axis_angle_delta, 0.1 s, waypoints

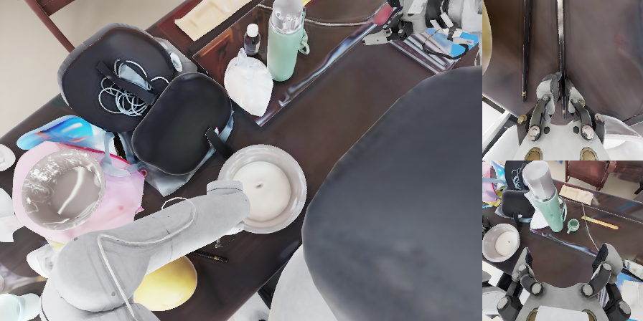R 352 -442 321, 75 31 -59, 38 -93 -2, 121. L 300 121 14, 12 28 -95, 77 -63 -9, 6. Camera 196 79 945, 17 -16 -97, -68 -74 0

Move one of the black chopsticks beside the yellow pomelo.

left position: 0.0 0.4 1.1; rotation: 0.01 0.01 -1.00 6.4; gripper: 0.0
